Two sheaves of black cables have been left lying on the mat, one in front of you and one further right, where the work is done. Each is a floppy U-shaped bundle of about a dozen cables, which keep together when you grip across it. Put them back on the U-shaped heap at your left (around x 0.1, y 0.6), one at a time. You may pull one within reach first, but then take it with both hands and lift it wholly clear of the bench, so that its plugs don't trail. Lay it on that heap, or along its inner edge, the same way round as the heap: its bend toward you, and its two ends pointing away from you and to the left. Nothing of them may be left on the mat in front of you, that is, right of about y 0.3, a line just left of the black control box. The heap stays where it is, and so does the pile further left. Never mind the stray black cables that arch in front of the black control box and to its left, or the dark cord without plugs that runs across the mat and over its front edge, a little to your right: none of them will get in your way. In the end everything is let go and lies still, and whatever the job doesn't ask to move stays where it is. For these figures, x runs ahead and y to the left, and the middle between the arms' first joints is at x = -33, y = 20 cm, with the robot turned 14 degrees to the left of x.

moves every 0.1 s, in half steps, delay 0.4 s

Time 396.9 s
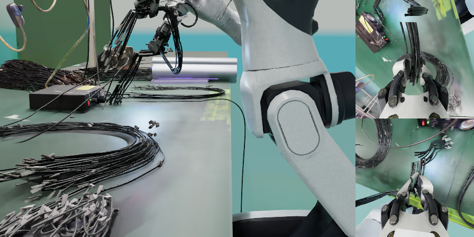C512 R479529631454584472487525596013e566508691 L480497572500592539576525440013e526387513

R462448494498486516490 L468510471503492508490e490514468
R462450487497486514490 L467508472503492508490
R459446479494482516490e462476511 L462508465503490508490
R469456482494486513490e474466522 L471508471502492506490
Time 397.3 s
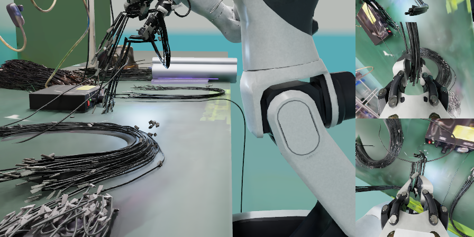C512 R471517628450578463473526593012e558504694 L472499567492591542579531447013e525389509

R472464483499486513490 L470508470499494506490
R467458469496480515490 L461508463500494507490
R463456455493480514490 L453506455498494508490e490516471
R465460451493482514490e455486494 L456508452498494508490
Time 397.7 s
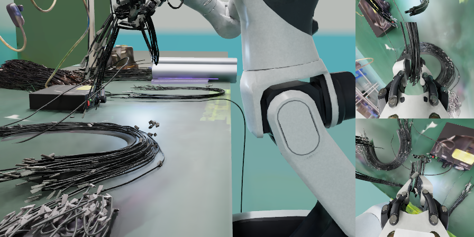C512 R464507625447572455460526588012e551501696 L466500561485589543580536453013e524391504

R468468445493484512490e455482494 L458508451496494508490
R469476446497486509490 L458508449496496508490
R470484438496488508490 L460508447496496508490
R469490436496490505490 L465510444496496505490
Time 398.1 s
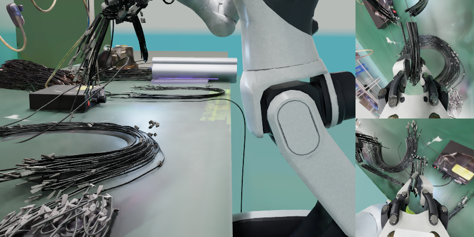C512 R457500618447565446447524581012e544499695 L458501553478588542580540456013e522393500

R469496436498494504490 L472510444496496505490e496518469
R467498436499496506490 L474512440498494504490e498518465
R465504437501500504490e457496464 L482514440
R462508439e458494463 L483514439498496501490
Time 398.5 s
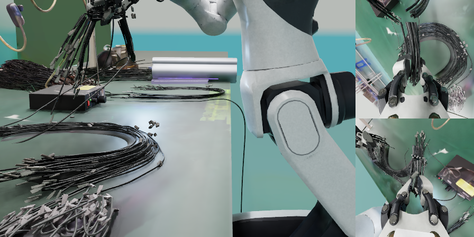C512 R451496607448560439438523575012e535498690 L450502543473588538579543457013e522395496

R461510442501502504490 L484514436498494501490
R461512442501504504490 L487514437500494500490
R463514441502504503490 L487516437
R462512439502504503490 L487516437500494500490e503522464
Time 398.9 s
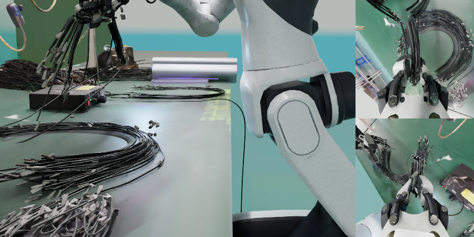C512 R444497595448559438437522574012e526499682 L445504531470588536579545458013e521398491

R460510440501506504490 L488516436500494500490e504524463
R460512440499506503490 L489514437500494500490
R461514442501504502490 L487514437
R461512442502504503490 L488516436500494500490
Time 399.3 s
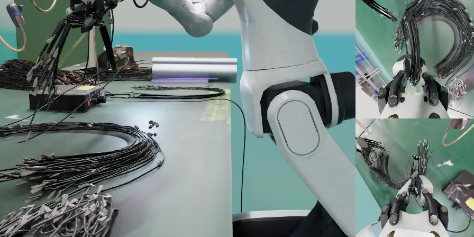C512 R436501583445558441438519576012e519499673 L442506519468588535580545461013e522400486

R459510443502504503490 L488516436500494500490
R461512442502504503490 L488516436497494499490
R459512443502506503490e483494432 L485514435
R459512443502506503490e485494431 L488516436500496500490e499526477
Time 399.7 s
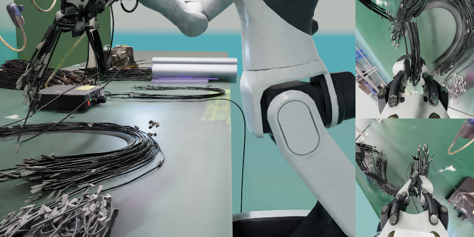C512 R427504572441558443441517579012e513498662 L440508507467588534582545464013e522404481

R462512439 L488516436500494500490e499528474
R460512440501504504490 L489516437500494500490
R465514449502506503490 L491516443
R473518453504506502490 L495522443499496498490
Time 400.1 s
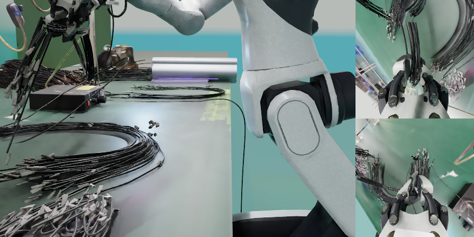C512 R419507561438558447444515582012e509496650 L437511494466588533583545466013e522408478

R484522465503506501490 L505528453498498497490
R495526474503506501490 L512530461497502495490
R508534487504506499490 L523536473497504492490
R521542496505506497490 L529542478497506492490
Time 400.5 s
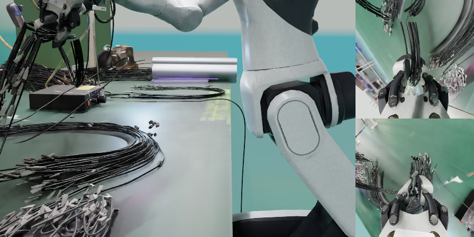C512 R412511549435557450447513584012e506494638 L435513482465588532584545469013e521413474

R536548507504508495490 L538548489497508492490
R543548514504508495490 L543550493496510491490
R546552518504506495490 L548550499497510488490
R546552518504506495490 L548552499497510488490
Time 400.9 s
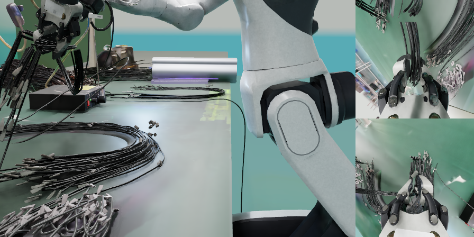C512 R411517546433559454451511586012e507494633 L438519476469590531585541467013e519416473

R548554518504508495490 L548552499498512489490e494520492
R548554518506508494490 L549552498497512488490e494520492
R548556518506506494490 L547550502498510489490
R546554518504506495490 L544550504498510489490
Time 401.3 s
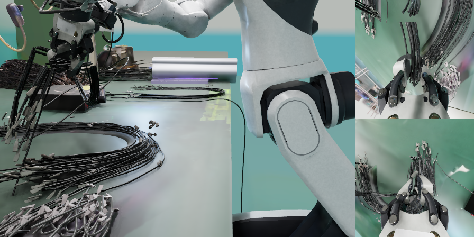C512 R419527549433562460456510589012e511500635 L446528474477592531585535461013e518419473

R543558517504508495490e536534503 L540552502498510489490
R538558513506508494490e537532494 L537554502496510491490
R533564509504510492490 L528554503494508492490
R526564507503510493490 L525558505494508492490
